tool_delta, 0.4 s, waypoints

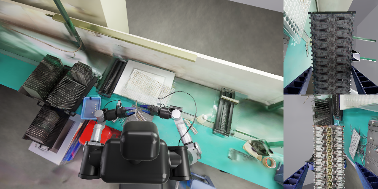R -10 1151 348, -90 25 35, 21 97 -15, 86. L -68 1154 332, 97 1 25, -3 -98 17, 74. Camera 1330, -1 93 38, 100 1 0

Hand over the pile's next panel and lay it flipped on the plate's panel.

R501498504504502506501 L496504509493502495460
